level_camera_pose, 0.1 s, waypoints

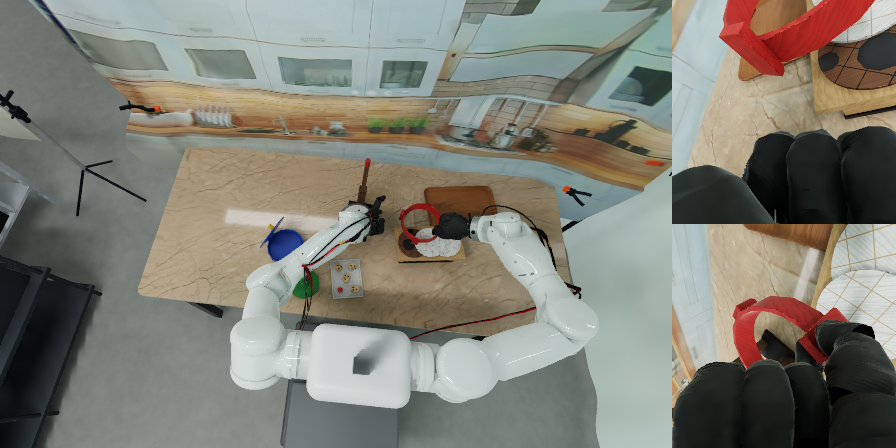R 396 1146 482, 9 97 23, 91 2 -41, 6, tips -19 -123 184, -5 -142 191, -24 -119 108, -11 -113 98, 0 -120 88. L 210 1168 560, 88 0 47, 0 100 0, 86, tips -85 100 194, -72 206 192, -32 128 106, -16 126 95, -5 130 83. Camera 1332, 1 92 40, 100 -1 0
R599786370509597523591502459006t500500500i500500500m500500500r500500500l500500500 L553792390588500547500600500086t500500500i500500500m500500500r500500500l500500500

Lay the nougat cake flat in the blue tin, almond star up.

R599786371509597523591501459000 L551796390588500547500600499088
